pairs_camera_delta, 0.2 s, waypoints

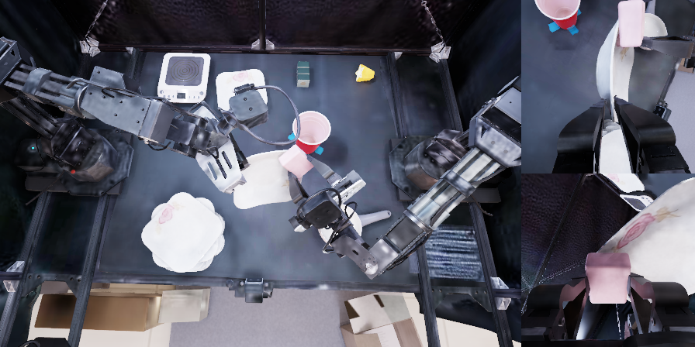R 77 -16 582, -49 -76 42, -73 62 27, 35. L -33 -21 560, 46 19 87, 45 79 -41, 7. Camera 805, -1 -35 -94

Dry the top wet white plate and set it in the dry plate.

R: position x=+19 y=+14 z=-11 rotation rx=-0.8 ry=+0.6 rz=+1.5 grip=-35 | L: position x=-3 y=+0 z=+2 rotation rx=-1.8 ry=-1.6 rz=-1.3 grip=-7
